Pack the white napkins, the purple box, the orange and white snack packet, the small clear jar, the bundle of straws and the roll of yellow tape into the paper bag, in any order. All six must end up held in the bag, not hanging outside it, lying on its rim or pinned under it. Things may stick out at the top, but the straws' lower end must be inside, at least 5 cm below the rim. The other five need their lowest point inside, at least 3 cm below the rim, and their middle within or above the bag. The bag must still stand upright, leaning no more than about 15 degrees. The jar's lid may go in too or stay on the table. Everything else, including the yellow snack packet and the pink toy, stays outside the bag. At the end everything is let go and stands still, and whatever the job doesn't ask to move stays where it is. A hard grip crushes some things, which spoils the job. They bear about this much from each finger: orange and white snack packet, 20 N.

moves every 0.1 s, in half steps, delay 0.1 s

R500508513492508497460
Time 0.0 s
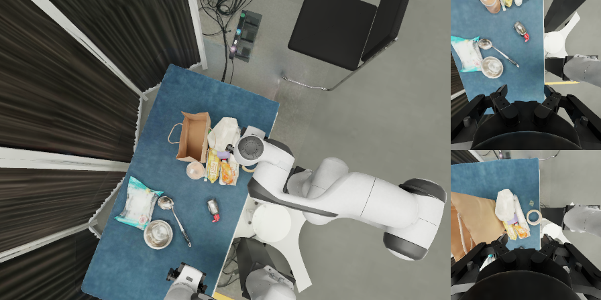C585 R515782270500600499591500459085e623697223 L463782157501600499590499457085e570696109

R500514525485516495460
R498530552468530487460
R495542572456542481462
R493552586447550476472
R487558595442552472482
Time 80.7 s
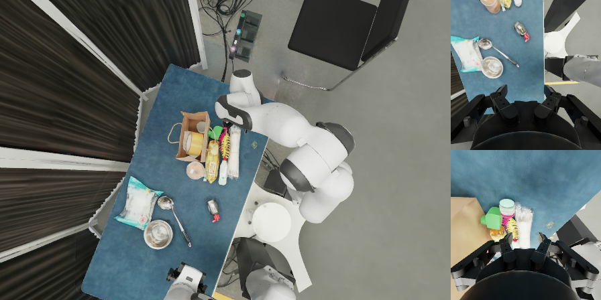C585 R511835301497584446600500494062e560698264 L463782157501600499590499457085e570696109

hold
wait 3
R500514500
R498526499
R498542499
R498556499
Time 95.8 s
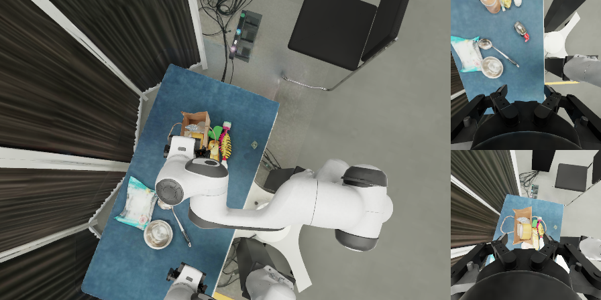C585 R467747277503591541599503486085e584688231 L463782157501600499590499457085e570696109

R497506484489496494500
R496504488491496495500
R496502494495498496500
R496502499
hold
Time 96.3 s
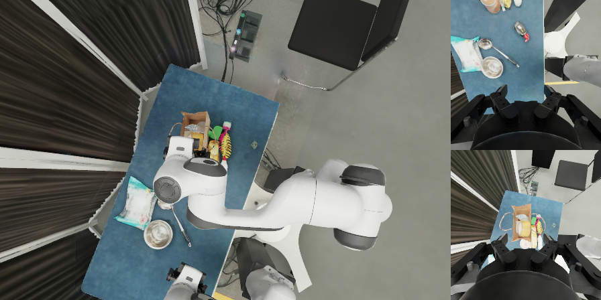C585 R467748275504593538599500488085e583688232 L463782157501600499590499457085e570696109

hold
hold
hold
hold
hold
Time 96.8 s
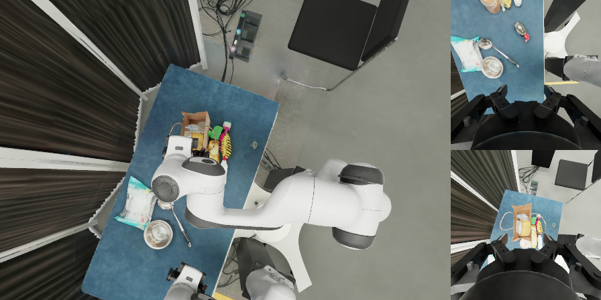C585 R467748275505593537599500488085e582688232 L463782157501600499590499457085e570696109

hold
hold
hold
hold
hold
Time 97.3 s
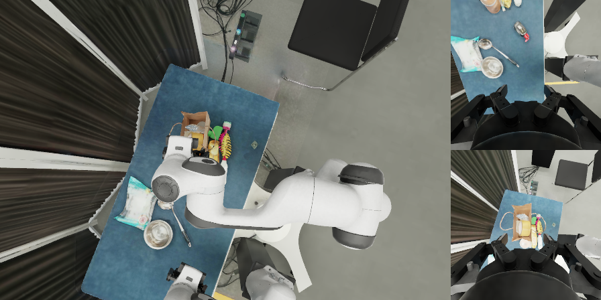C585 R467748275505593537599500488085e582688232 L463782157501600499590499457085e570696109

hold
hold
hold
hold
hold
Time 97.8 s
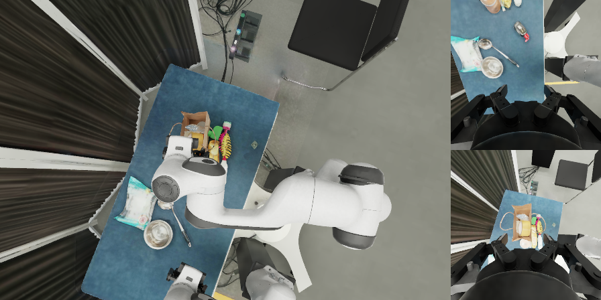C585 R467748275505593537599500488085e582688232 L463782157501600499590499457085e570696109

done
